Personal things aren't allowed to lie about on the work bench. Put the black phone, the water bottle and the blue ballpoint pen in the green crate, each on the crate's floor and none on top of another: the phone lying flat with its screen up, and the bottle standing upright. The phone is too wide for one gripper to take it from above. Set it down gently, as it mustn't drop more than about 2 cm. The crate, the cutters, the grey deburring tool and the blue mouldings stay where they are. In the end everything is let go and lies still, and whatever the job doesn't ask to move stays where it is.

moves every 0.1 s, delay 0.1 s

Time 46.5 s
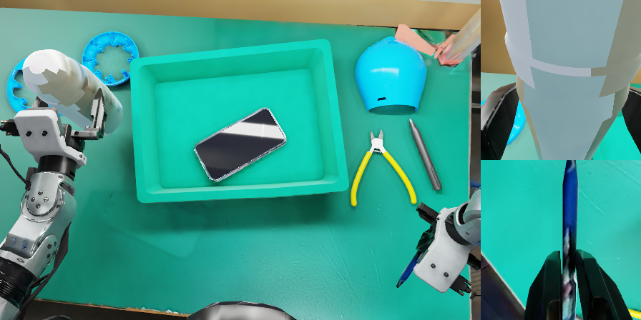C578 R562694252484595473419503559010e576631227 L430659311504521598600499496075e417631225

hold
hold
hold
R494500504500501500491 L504500501500502500490
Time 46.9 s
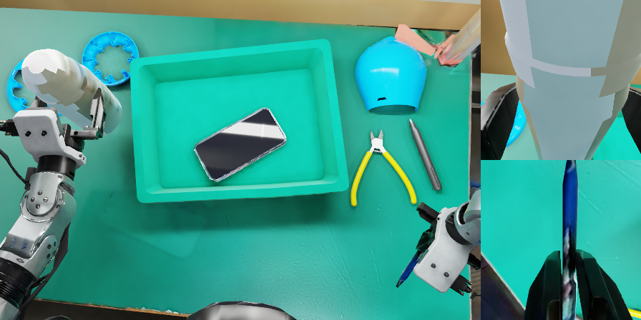C578 R562694252484595474419502559010e576631227 L430659311504521598600500496075e417631225

R489499507500503500491 L509500502500503500490
R486500509500505500491 L513500503500504500490
R485500508499505501491 L515501503499505501490
R485500509499505501491 L516501503499506501490
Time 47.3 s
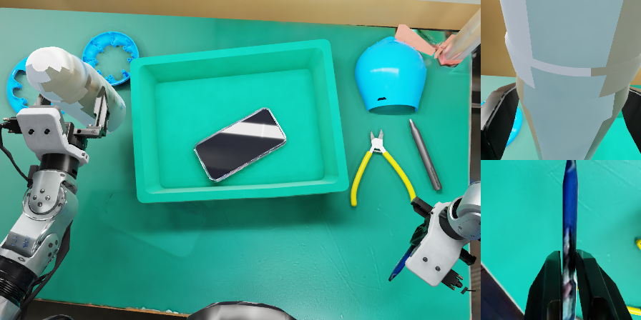C578 R559693255483595475421502562010e576631228 L432658312506521598600499494075e417631225

R486500509499505500491 L514502502500505501490
R486500508500505500491 L514502502500505500490
R485500508500505500491 L514501502500505500490
R485500509500505500491 L515501502500505500490
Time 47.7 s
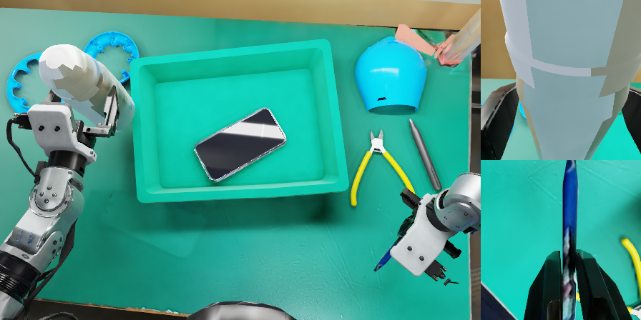C578 R553693258481595475426502567010e575632230 L437658313511521597599500489075e417633226

R484500510500505500491 L515501502500505500490
R485500510500505500491 L516501503500505500490
R485499510500505500491 L515501503500505500490
R485499511500505500491 L515501503500505501490
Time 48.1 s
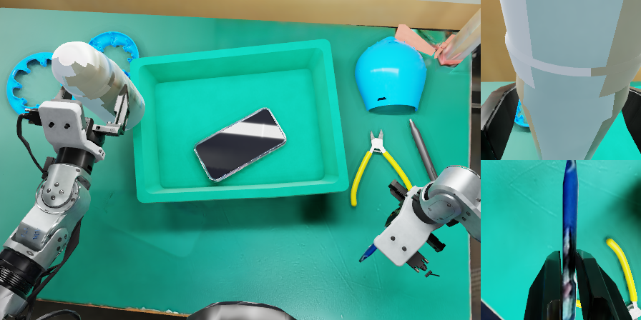C578 R548693261480595476430503571010e574633232 L441659314516521596599499484075e417634228

R484498511500505500491 L513500502500505501490
R488499508500503500491 L511500502500504501490
R489499508501503501491e496496507 L511500502500504500490
R487499509501504501491e496496508 L513501502500505500490
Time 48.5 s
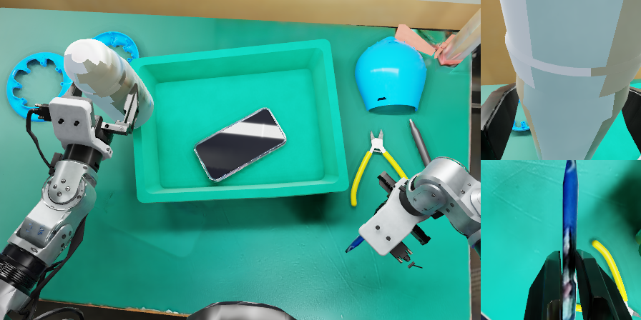C578 R544692264479595478433503574010e573633234 L445659314520521596598500480075e418635229

R485500508500505500491 L515500503500505500490
R485502507499505500491 L515500503500505501490
R485500509500505500491 L516500503500505501490
R484499510500505500491 L515501502500505500490
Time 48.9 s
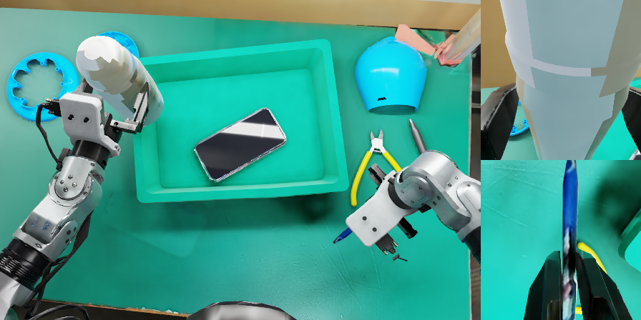C578 R540692267478595478437503578010e572633237 L449659315524521595597499475075e418636231

R484498511500505500491 L515500502500506500490
R484499511500505500491 L515500503501506500490
R489499508501504500491 L512499502501504500490
R490498508501504500491 L512500502500504500490
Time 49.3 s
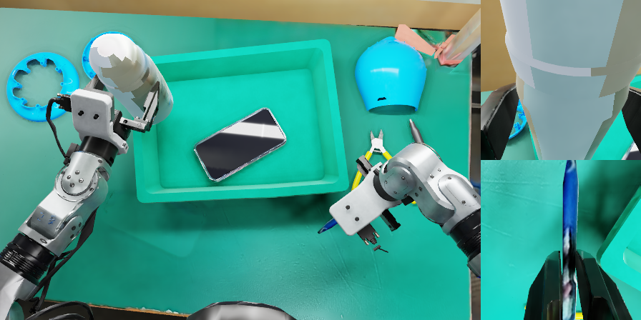C578 R535692270477595479442504581010e570634240 L453659316529521593595499470075e419637233

R487498509501504500491 L513499502500504501490
R484497512501504501491 L516500503500505500490e502510506
R484498512501504501491 L516500503501506500490e502511506
R485497512501505500491e491496511 L515498503501506500490
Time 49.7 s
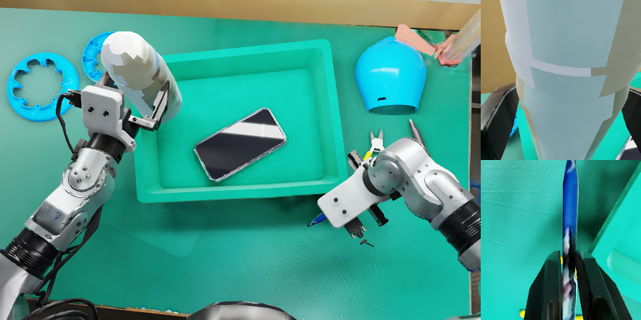C578 R530692272475595479446504584010e567634243 L457660317534523591594498466075e419639235

R485497513502506500491e490495511 L515494503502505501490
R486499511501506500491 L516498502501505501490
R486501510500505500491 L516500502500505500490
R490499509501504500491 L512500502500504500490
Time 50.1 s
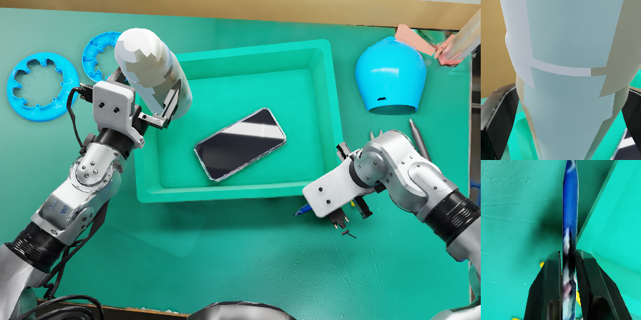C578 R525692276474595482451504587010e565634246 L461659318538521590592499461075e420641237

R489498510501504500491 L509503501500503500490
R488497511501504500491 L506507500
R485497513502505500491 L506509500
R485497513502505500491 L506511500501502500490
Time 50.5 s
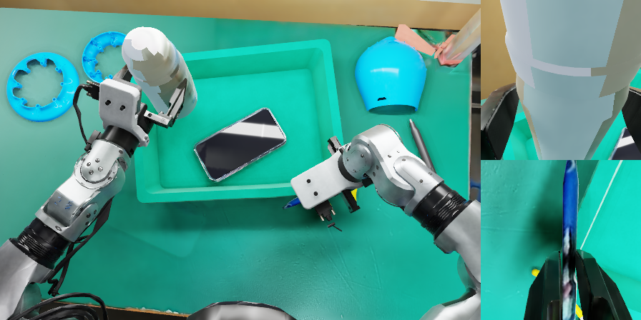C578 R521692278474595482455504589010e562634249 L463661318539522589592500460075e421642238

R484496513502505500491 L507510500
R484496514502505500491 L507510500501503500490
R484496514502506500491 L507510500
R484496514502506500491 L507510499
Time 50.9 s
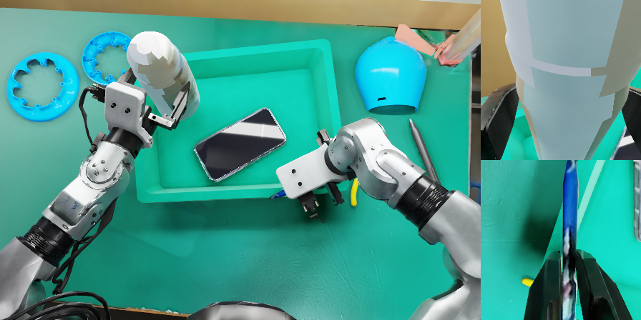C578 R516692281473595484461504592010e558635252 L463664319540521589591500459075e421644238

R489495511502504500491 L506507499
R490499510502503501491 L505507499
R488502511502503501491 L505508500
R485505512502504501491 L505510499
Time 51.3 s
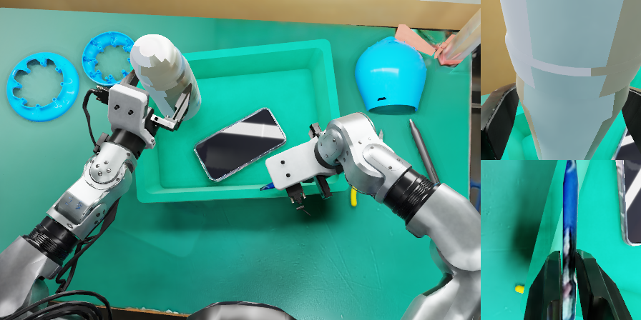C578 R512693284472595485465504594010e554636254 L463667319540521589591500459075e421646239

R487506512501505500491 L506510499
R487506512501505500491 L505510499500502500490
R487507511501504500491 L506510499
R488507511502504500491 L505510499
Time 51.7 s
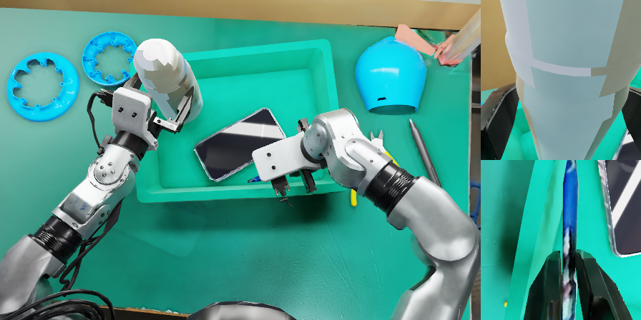C578 R508695287472595487469504595010e550638256 L464670319540521589591500459075e422647239

R492505509502503500491 L506507499
R496507506 L505506499
R498510504 L506505499
R498512503 L506507498
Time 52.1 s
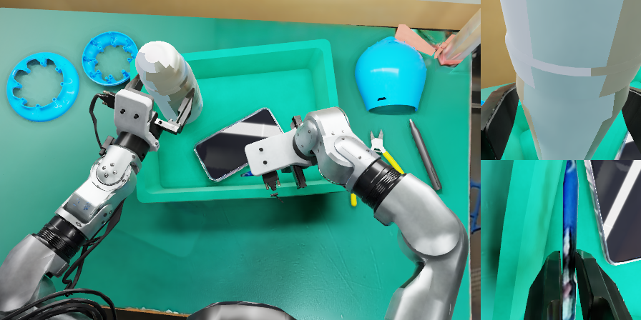C578 R505698288471595488473504596010e547640257 L464672319540521589591500459075e422649239

R498511503 L506506498
R498509504 L505506498
R499509504 L505505499
R499508504 L505505499
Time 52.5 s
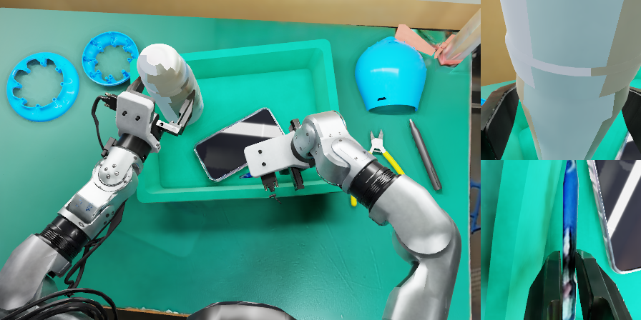C578 R505702288470595487473504596010e546642258 L464674319540521589591500459075e423650239

R499507503 L506504498
R499507503 L506504498
R499506503 L506504498
R499506503 L506504498
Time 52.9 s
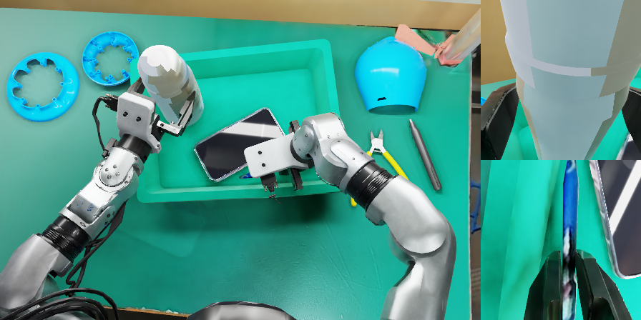C578 R505705289470595488473504596010e545644258 L464675319540521589591500459075e423650240

R499505503 L506504498
R498504502 L506503498
R499504502 L506503498
R499505502 L506504498
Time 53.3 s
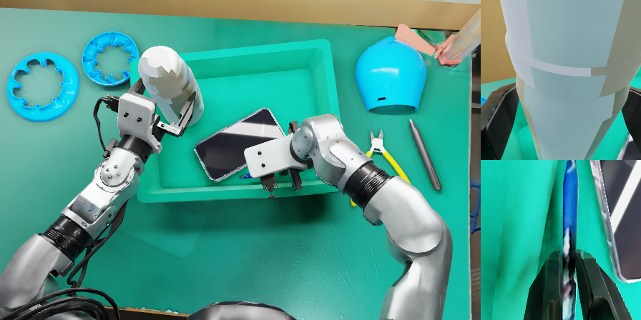C578 R505706289470595488473504596010e545645257 L464676319540521589591501459075e423651240

R499506502 L506505498
R499505502 L506505498
R499505502 L506505498
R499505502 L506505498e502508499
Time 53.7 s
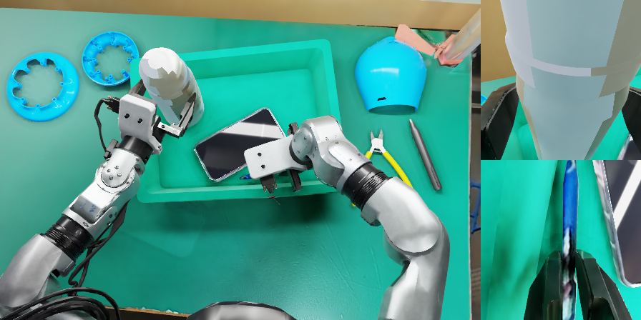C578 R505708289470595488473504596010e544646257 L464677319540521589591500459075e423652240

R499506502 L506505498e502508499
R499504502 L506502499
R499502502 L505498500
R499501502 L506499499
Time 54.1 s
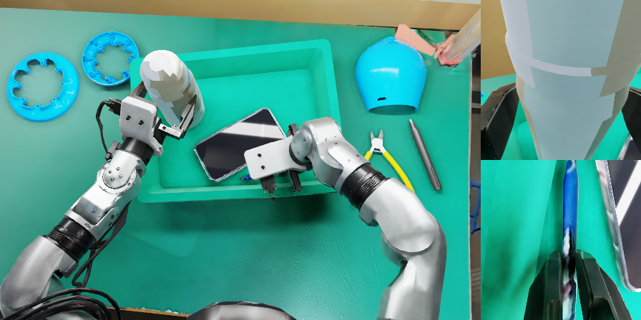C578 R505710289470595488473504596010e544647257 L464679319540521589591500459075e423653239

R499500502 L506500499
R499500502 L506500499
L505499499
L503499499
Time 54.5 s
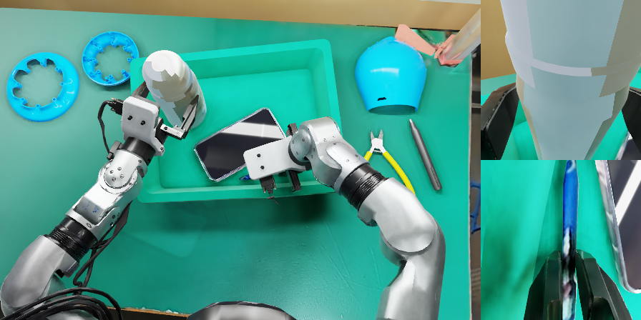C578 R505710289471595488473503596010e543647257 L464679319541521589591500458075e424654239

L502499499
hold
hold
hold
R499499501500500500514 L501500500500501500514
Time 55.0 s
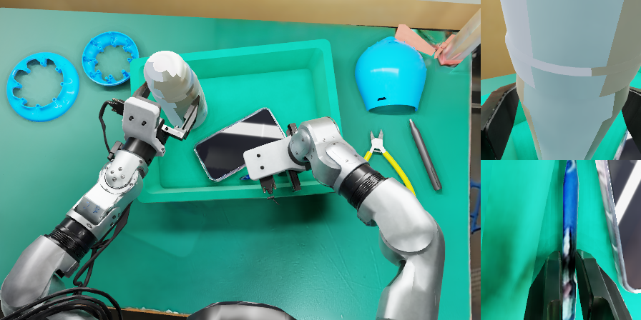C578 R505710289471595489472503596010e543647257 L465679318542521588590500457075e424654239

R499499500500500500514 L500500500500501500507
R500500500500500500511 L500500501500500500505
L498505500
L498507499
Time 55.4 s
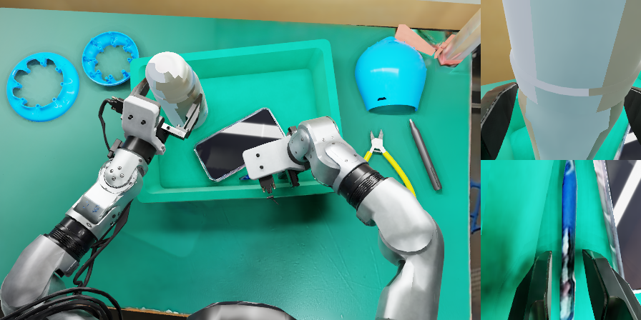C578 R504710289471595489472503596023e543647257 L465677319543519588590500457081e424653240

L499506499
L499505499
R502494500 L498503495
R502488501 L496501491
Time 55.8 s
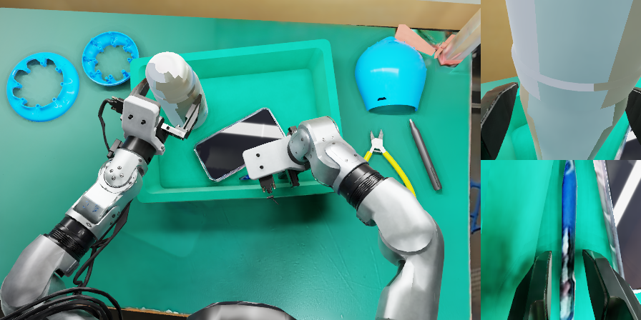C578 R505710290471595489473503596023e543646257 L465678319542521588590500457081e423653239

R501484500 L495498488
R500484499 L496495489
R500484498 L496494489
R499485498 L496493490
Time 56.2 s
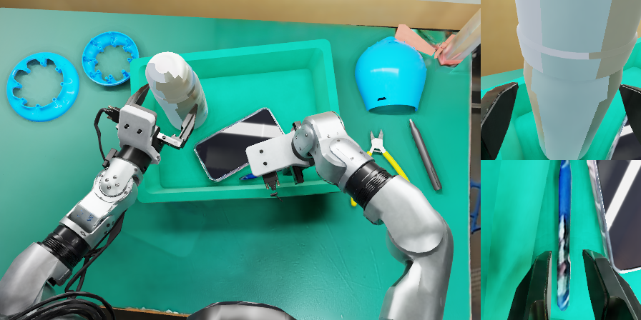C578 R506704290472596490472502596023e545643258 L463679314542522588590501456081e421651236

R498486498 L496493490
R499487499 L497493491
R499487499 L496494492
R499489499 L497494493
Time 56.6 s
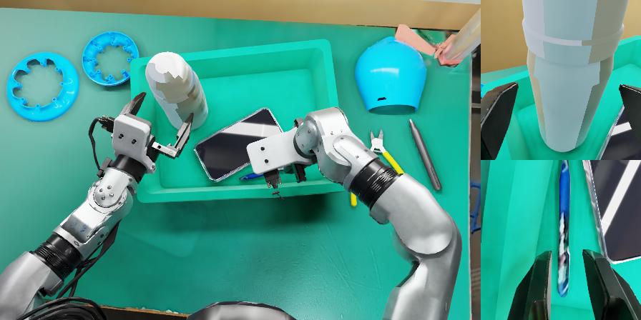C578 R507700291472596490472502596023e546641258 L462678311542522588590501456081e420649234

R498490499 L497494494
R498491499 L497495495
R498491499 L497496495
R498492499 L497496495
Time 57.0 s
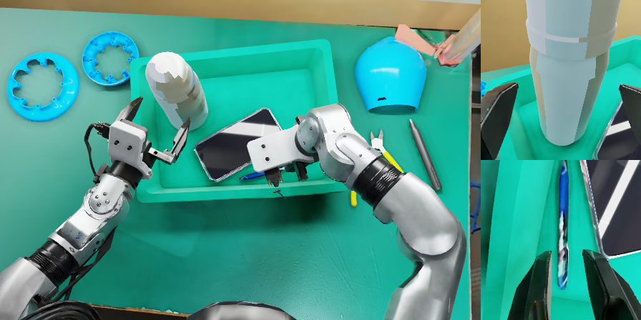C578 R507697291472596490472502596023e547639258 L461677309542522588590501456081e419648232

R498492499 L497495496
R498493499 L497495496
R499493499 L498496496
R499493499 L498497496
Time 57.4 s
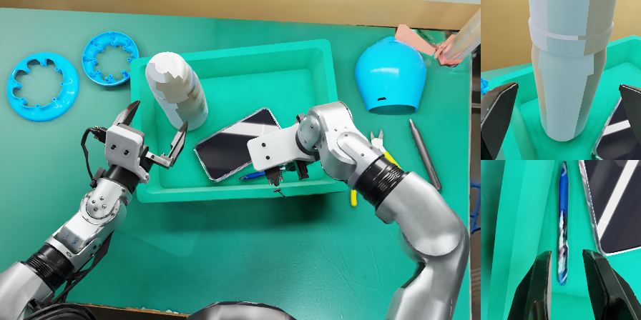C578 R507695291472596490472502596023e547638258 L460676307543522588590501456081e418646231

R498493499 L497497496
R498493499 L496497496
R498493499 L497496496
R498492499 L497496496
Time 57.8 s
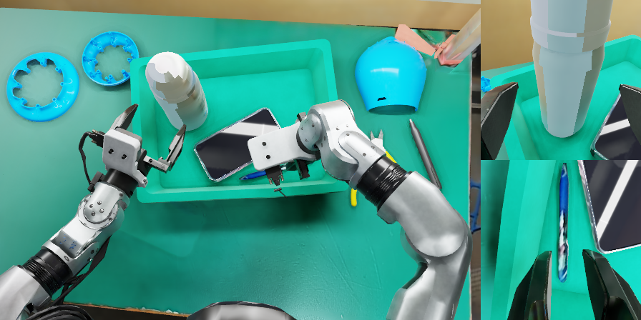C578 R507693291472596490472502596023e548637257 L459676305542521588590501456081e418645230

R498492499 L497497496
R498493499 L497497496
R498495499 L498497497
R498496499 L499498498
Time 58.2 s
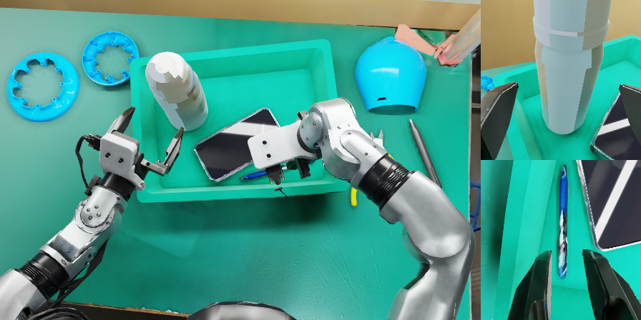C578 R507692290472596490472502596023e548636257 L459675304542521588590501457081e417644229

R498497500
R498498500
R498498500
R498498499
R498499499
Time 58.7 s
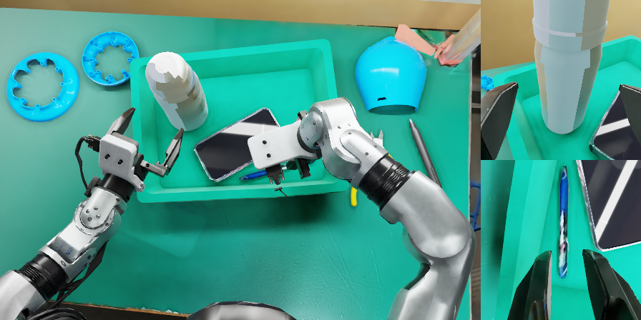C578 R507691290472595489472503596023e548636257 L459675304542521588590500457081e417644228

hold
hold
hold
hold
